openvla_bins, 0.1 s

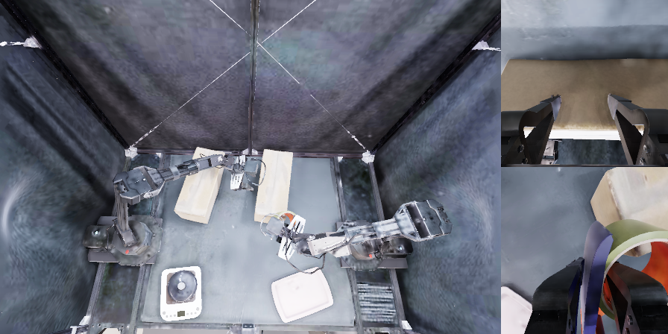R 107 247 963, -37 7 93, 45 -86 25, 15. L 8 65 1124, 63 44 64, 17 -88 44, 58. Camera 1143, 2 -43 -90

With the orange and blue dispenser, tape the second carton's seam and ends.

125 135 131 126 129 118 0 128 128 128 128 128 128 254
